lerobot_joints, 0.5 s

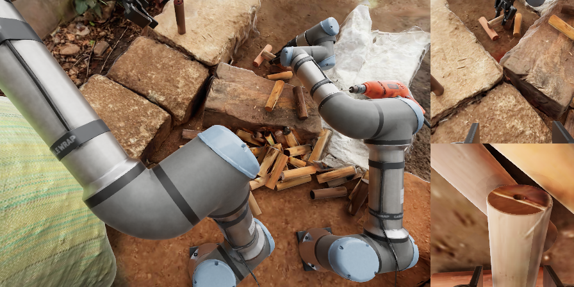R joints -90 -156 -48 -52 117 134, 897 -231 -20, 21 45 -87, -76 63 15, 58. L joints -59 -121 -37 -120 58 106, 699 309 457, 17 -52 -84, -95 -30 0, 67. Camera 190 234 924, 29 -11 -95, -12 -99 7
{"right_j1.pos": -90.4, "right_j2.pos": -156.3, "right_j3.pos": -48.4, "right_j4.pos": -51.9, "right_j5.pos": 116.9, "right_j6.pos": 134.1, "right_grip.pos": 66, "left_j1.pos": -58.7, "left_j2.pos": -121.3, "left_j3.pos": -37.4, "left_j4.pos": -120.0, "left_j5.pos": 57.7, "left_j6.pos": 105.6, "left_grip.pos": 77}

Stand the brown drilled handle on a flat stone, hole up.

{"right_j1.pos": -90.3, "right_j2.pos": -156.7, "right_j3.pos": -48.6, "right_j4.pos": -51.2, "right_j5.pos": 116.9, "right_j6.pos": 134.2, "right_grip.pos": 20, "left_j1.pos": -58.7, "left_j2.pos": -121.3, "left_j3.pos": -37.4, "left_j4.pos": -120.0, "left_j5.pos": 57.7, "left_j6.pos": 105.6, "left_grip.pos": 77}
